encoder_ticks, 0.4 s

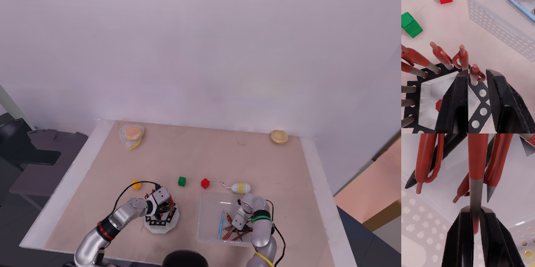R joints -91 -46 102 61 -4 -51 61, 357 -227 31, 8 -11 -99, 60 80 -4, 8. L joints -77 80 -50 -11 -78 56 -25, 324 116 154, 40 -55 -73, -80 -60 2, 17. Camera -46 -31 991, 68 3 -73, 6 -100 1
1018,1526,3204,2745,2005,1465,2740,8,1176,2954,1477,1923,1155,2688,1761,17

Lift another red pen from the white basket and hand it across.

963,1446,3141,2582,2186,1612,2892,0,1193,3022,1536,1894,1049,2650,1772,36
